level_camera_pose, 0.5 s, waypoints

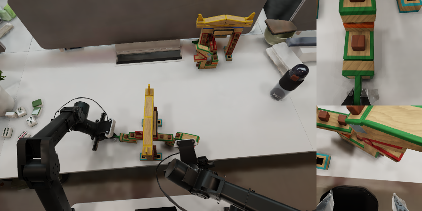R 88 777 164, -6 84 54, 99 -3 15, 62. L -216 880 297, 70 71 -8, -11 0 -99, 6. Camera 903, -2 89 46, 100 2 0
R522694291494584554599497515062 L446720324570571492489500401006

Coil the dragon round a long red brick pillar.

R539691289465591520577516562062 L446720324571570492489500401000
